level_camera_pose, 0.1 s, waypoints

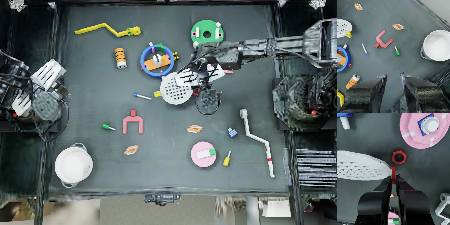R 91 902 311, -1 99 -11, 97 3 24, 5. L -279 725 212, 35 93 -11, -66 16 -73, 20. Camera 990, 0 97 24, 100 0 0
R523726328499599489597503524005 L430681303535593489434516427020

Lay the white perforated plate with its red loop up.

R522730320506590458599500514000 L431682303535593490433517428020
